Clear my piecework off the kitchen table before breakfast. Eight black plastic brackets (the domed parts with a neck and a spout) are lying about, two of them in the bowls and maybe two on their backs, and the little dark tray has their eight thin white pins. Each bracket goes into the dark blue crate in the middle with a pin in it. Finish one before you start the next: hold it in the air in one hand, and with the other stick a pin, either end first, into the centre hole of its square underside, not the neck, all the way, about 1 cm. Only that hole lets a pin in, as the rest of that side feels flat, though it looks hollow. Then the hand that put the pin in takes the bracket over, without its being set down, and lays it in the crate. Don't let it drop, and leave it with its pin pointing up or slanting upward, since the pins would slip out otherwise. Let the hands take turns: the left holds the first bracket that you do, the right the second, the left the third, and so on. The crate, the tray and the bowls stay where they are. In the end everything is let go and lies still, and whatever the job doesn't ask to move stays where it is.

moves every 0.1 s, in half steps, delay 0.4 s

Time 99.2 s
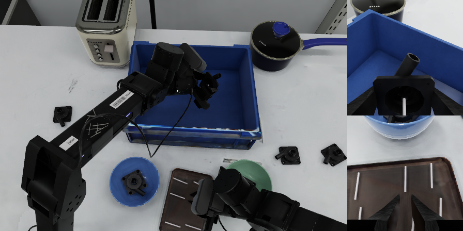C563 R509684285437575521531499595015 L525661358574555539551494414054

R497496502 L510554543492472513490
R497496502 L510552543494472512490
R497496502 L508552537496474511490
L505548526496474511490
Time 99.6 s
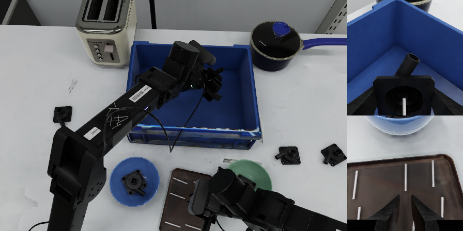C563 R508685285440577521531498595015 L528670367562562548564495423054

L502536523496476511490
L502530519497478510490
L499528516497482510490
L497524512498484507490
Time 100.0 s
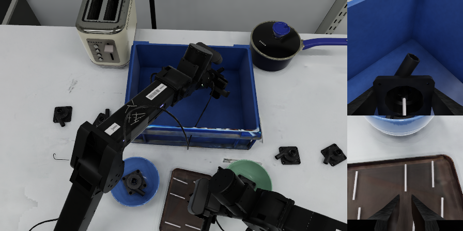C563 R508685285440577521532498595015 L529679373550568553575497434054

L497520510499488506490
L498520511500490503490
L498520511500492503490
L500520510501492504490
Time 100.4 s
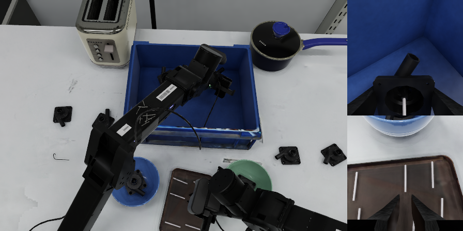C563 R508685285440577522532498595015 L530683376540572557582500442054

L499518508501492504490
L499512506501494502490
L498508507
L498504507
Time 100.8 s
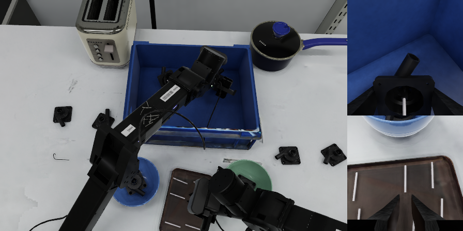C563 R508685285440577522532498595015 L530686377537573557584501446054

L498504507
L498506507
L498506507
L498504504
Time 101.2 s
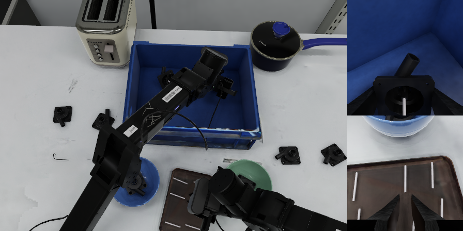C563 R508685285440577522532498595015 L531687377535574558585501447054

hold
hold
hold
hold
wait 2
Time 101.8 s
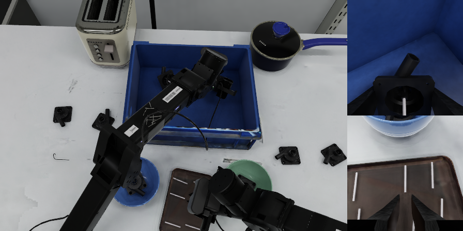C563 R508685285440577522532498595015 L530688377534574559585502448054

hold
hold
L500498500500500500514
L500498500500500500512
L500498500500500500510
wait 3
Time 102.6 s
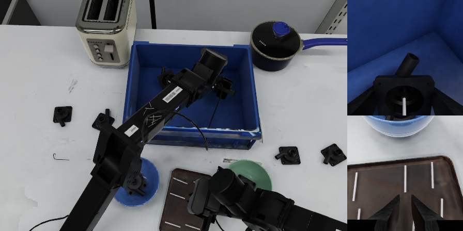C563 R508685285440577522532498595015 L530688377534574559585502448059

L494476492
L485452484
L470426473499508506494
L455416466497516510494
L437422462493526518489
L420432463492532523492
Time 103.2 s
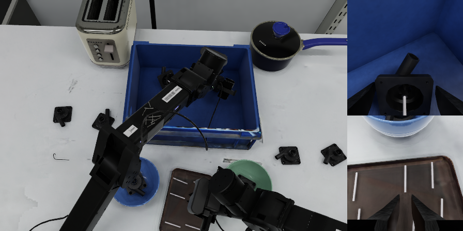C563 R508685285440577522532498595015 L529685377534574559585502448065

L420456467492532523489
L430470470493532518493
L437476472494530515500
L462490479494520509500
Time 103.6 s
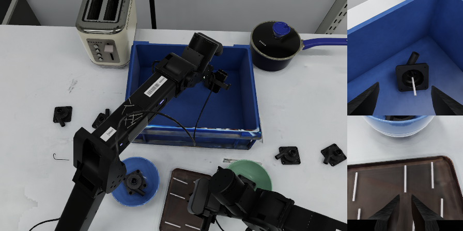C563 R508685285440577522532498595015 L521668372535576555580507440054

L458492481496520511492
L446492481494522512492
L430488477492526513500
L450492487494518509500
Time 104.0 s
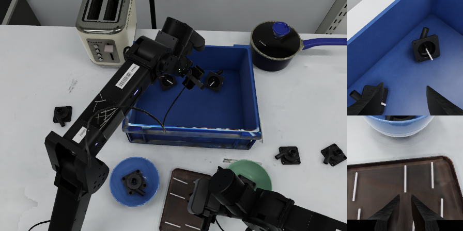C563 R508685285440577522532498595015 L507660368535581547568512428046

L456494485494520509500
L449496478496524511500
L430498477492526513500
L450498487496518508500
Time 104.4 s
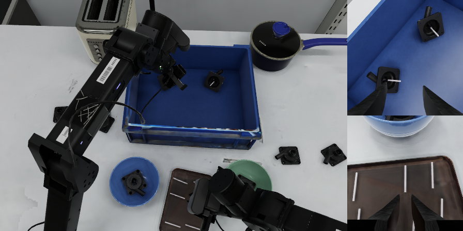C563 R508685285440577522532498595015 L496657366534585541559515421039

L455500484494520509500
L447502480494524509500
L432502479493526510500
L452504486493518508500
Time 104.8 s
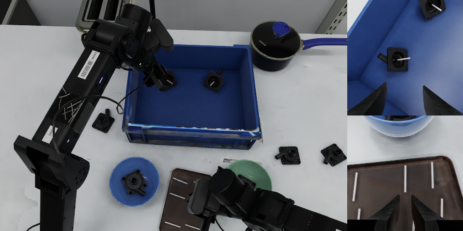C563 R508685285440577522532498595015 L485655365532588536549518414039

L458504481493520508500
L449510478492526509500
L429512478491526512500
L454510485495518506500
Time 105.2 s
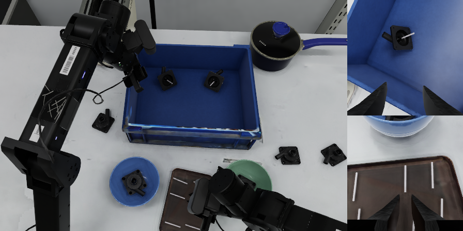C563 R508685285440577522532498595015 L474654363530590531538519409039

L460512483495520506500
L448512481494524509500
L427514480493526510500
L452512483493518508500
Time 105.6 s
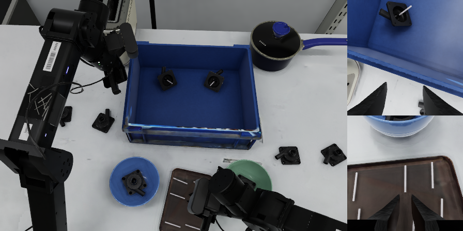C563 R508685285440577522532498595015 L463655361527593526526519405039

L458516481493520508500
L450520480492524509500
L429524478491524512500
L452518483493516508500
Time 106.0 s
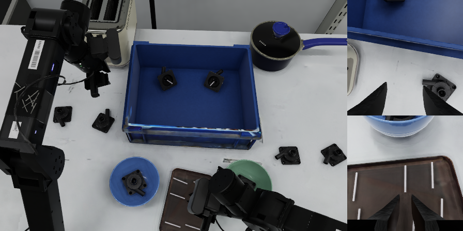C563 R508685285440577522532498595015 L453656360523595521513518403039

L460520483493520508500
L450522480493524508500
L432526479493526510500
L452518483493516508500
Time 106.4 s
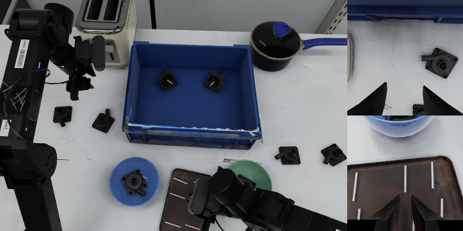C563 R508685285440577522532498595015 L442659358519597517501517401039

L461518484495518506500
L452526483493522508500
L437530482493524510500
L456520485495518506500
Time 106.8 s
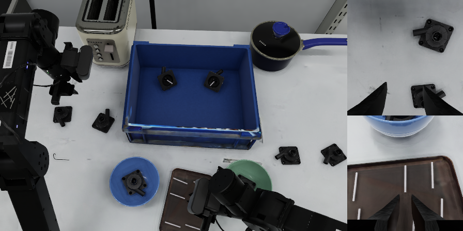C563 R508685285440577522532498595015 L431663356514598513489514402039

L470522487495518506500
L474522489495520506500
L473522488495520506500
L473520488494516505500
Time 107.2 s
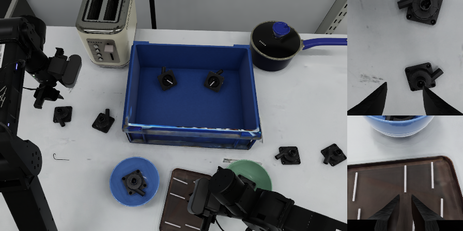C563 R508685285440577522532498595015 L421667354508599509477511403039

L482516489495512504500
L493510490496508501500
L496512491496506501500
L497514490494506499500
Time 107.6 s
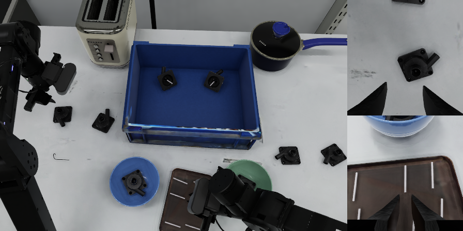C563 R508685285440577522532498595015 L416671353504600507467508406039

L496516491494506499500
L496516491494506499500
L496518491494506499500
L498516491496504498500
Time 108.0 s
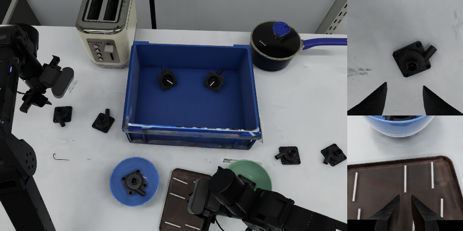C563 R508685285440577522532498595015 L413673353501600506462506408039

L501510492
L504504492
L506502491
L506502491
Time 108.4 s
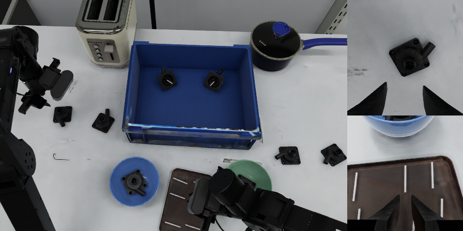C563 R508685285440577522532498595015 L412675352500600506460505408039

L506502491
L506502491
L504502492
L502500496
hold
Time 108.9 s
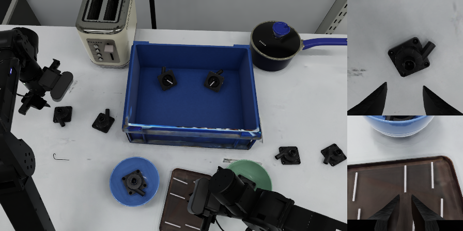C563 R508685285440577522532498595015 L412675352500600506460505409039

hold
hold
hold
R488504504 L503518500
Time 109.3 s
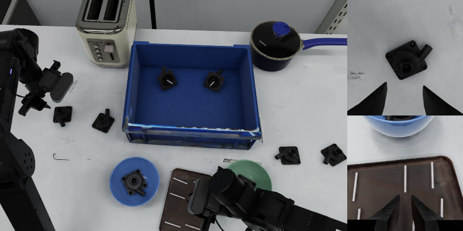C563 R508685285440577522532498595015 L412676351501600504459504409039

R476510508 L506534498
R479506508 L504528502
R483508508 L502524506
R483510508 L504524505
R485512506 L504526505
R488508507 L504520505
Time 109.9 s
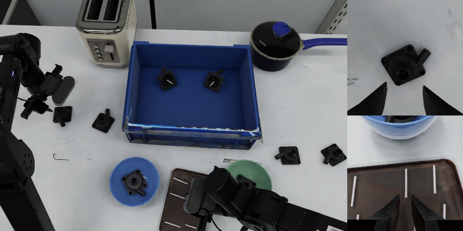C563 R505686286440577521531498595015 L412679350502600503459503409039

R489506506 L502516506
R492506503 L502516506500500500500
R494508502 L501516504
R497512502 L502520503
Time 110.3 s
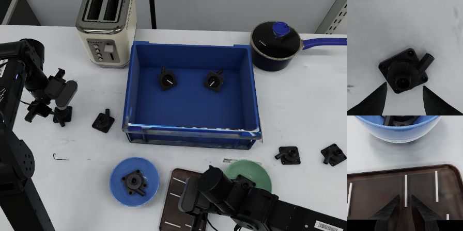C563 R503689287440577521531498595015 L413684350502600503459504409039

R498512501 L502518503
R500510500 L502514503
R502508499 L501508502
R503508498 L501506502
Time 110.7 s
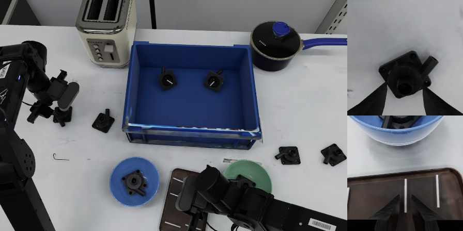C563 R501689288440577522531498595015 L413686351502600504459504409039

R505508496 L503506500
R505508496 L501504502
R506508498 L502504503
R506508498499500498485 L501502502499500498462
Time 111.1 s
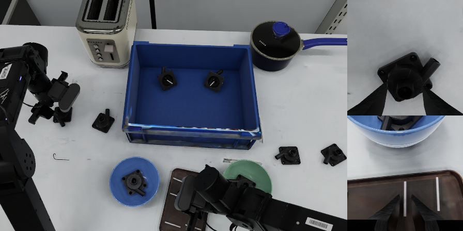C563 R501690288439576522532498595015 L413688351502600504459504409039

R505508496499500498485 L501502502499500498462
R506506501 L502502499500500500477
R507506502 L500502497500500500484
R507506502 L499500498500498500485
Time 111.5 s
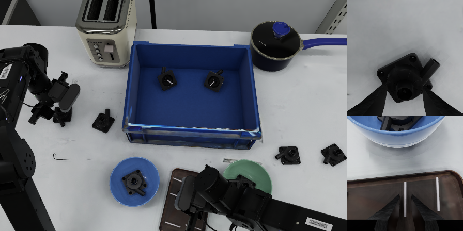C563 R500690288438576522531498595010 L413688351502600503459504409031

R507506502 L499502498500500500485
R506506501
R504504502
R504504502
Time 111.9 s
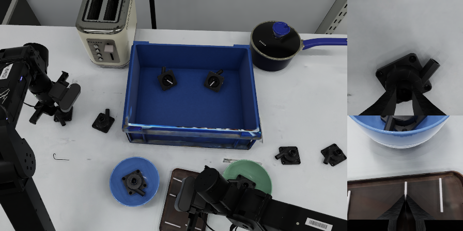C563 R500690287438575521531499595002 L414688351502600504459505409017

R504504502
R504504502
R504504502
R504504502
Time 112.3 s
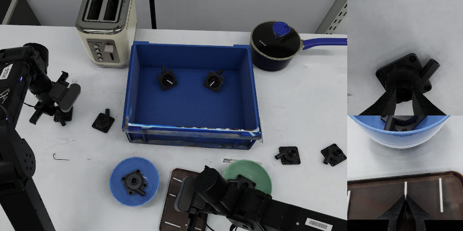C563 R500690287438575521531499595002 L414688351502600504459505409017

R504504502
R504504502
R504504502
R504504502
R504504502
R504504502
R498496504500502500499 L503480498499498496490
R492488506501502502499 L506462495498496491490
R490476510504502505499 L522442486499494478490
R488464511507502510499 L537432480499492468490
R486462508507500512499 L531446482500492473490
R482442503503482520499 L542444473498490471490
R481424502501468524499 L557438462498490464490
R490396510500458527499 L571428454499488458490
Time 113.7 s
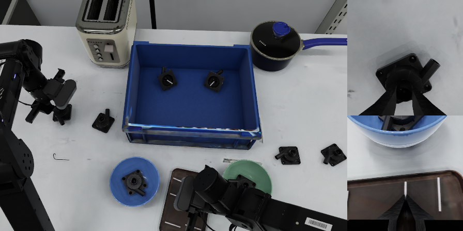C563 R501690288440577523532497595002 L415682349511599502461506408016

R501382514502454529499 L574430452499486458490
R511390514500456527499 L569444456500488463490
R514402512501460524499 L561454462499490466490
R513412510501462522499 L554460469500490470490
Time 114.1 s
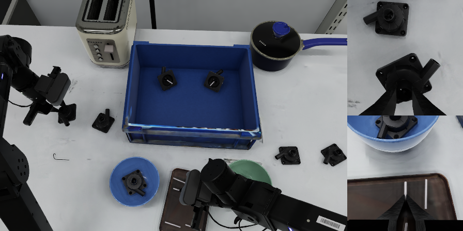C563 R502683291436574519526498596002 L423672343530595501469511406016

R512412513501464522499 L553462468500490470490
R515410514502464523499 L556460465500490470490
R514412512502466523499 L556462468501492472490
R509416508502464523499 L559466466500492470490
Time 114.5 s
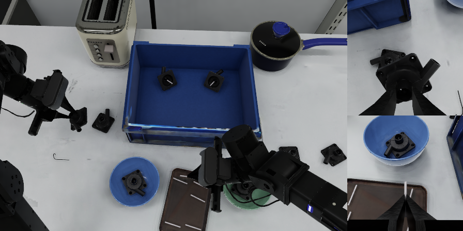C563 R507668297427568504507501600002 L435663334551586502478515404016

R506418508504462525499 L564466462502490469490
R502428503504468525499 L554470469504490472490
R491440494501476522499 L557472470504490472490
R480446493502482519499 L561478464502490469490
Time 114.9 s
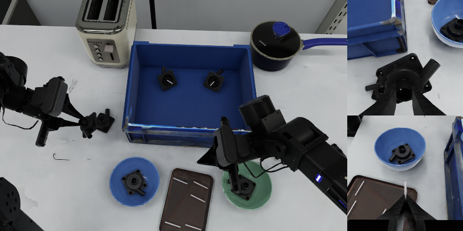C563 R512656302423564491491502600002 L444658327565576504487516402016

R477450492503486518499 L554478469501492472490
R480460493503490518499 L556480471503492470490
R484466495503494518499 L561484464503490468490
R485470496502496516499 L554484469504492472490
